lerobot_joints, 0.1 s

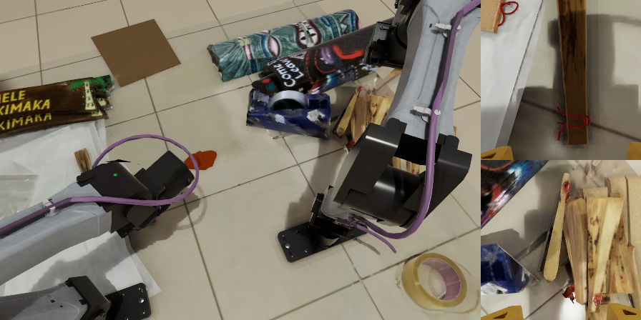R joints -43 72 85 -73 -4 -6, 213 -434 271, 41 -29 -87, -58 -81 -1, 36. L joints -62 71 45 -61 -30 -82, 164 119 94, 46 19 -87, 37 -93 -1, 52. Camera -133 -8 697, 48 -16 -86, -34 -94 -1
{"right_j1.pos": -43.0, "right_j2.pos": 72.0, "right_j3.pos": 84.6, "right_j4.pos": -73.0, "right_j5.pos": -3.7, "right_j6.pos": -6.0, "right_grip.pos": 39, "left_j1.pos": -61.5, "left_j2.pos": 71.4, "left_j3.pos": 45.1, "left_j4.pos": -60.7, "left_j5.pos": -29.5, "left_j6.pos": -82.0, "left_grip.pos": 56}

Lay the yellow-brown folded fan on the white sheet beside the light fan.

{"right_j1.pos": -41.0, "right_j2.pos": 80.0, "right_j3.pos": 84.0, "right_j4.pos": -68.8, "right_j5.pos": -1.0, "right_j6.pos": -1.8, "right_grip.pos": 39, "left_j1.pos": -58.5, "left_j2.pos": 73.7, "left_j3.pos": 42.2, "left_j4.pos": -53.5, "left_j5.pos": -29.3, "left_j6.pos": -78.5, "left_grip.pos": 56}
